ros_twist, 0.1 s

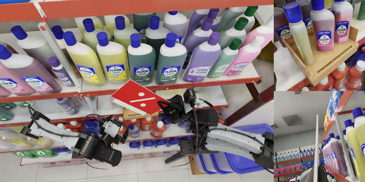R 95 -50 438, 13 79 60, 98 -3 -19, 3. L 93 124 222, 81 -47 -35, -53 -84 -9, 97. Camera -136 41 959, 48 -1 -88, -3 -100 -1

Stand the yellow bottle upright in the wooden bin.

right_twist: {linear: {x: 0.031, y: -0.003, z: -0.139}, angular: {x: -0.43, y: -0.24, z: -0.01}}
right_gripper: {position: 0.000}
left_twist: {linear: {x: -0.051, y: 0.011, z: -0.014}, angular: {x: 0.09, y: 0.03, z: -0.09}}
left_gripper: {position: 0.098}
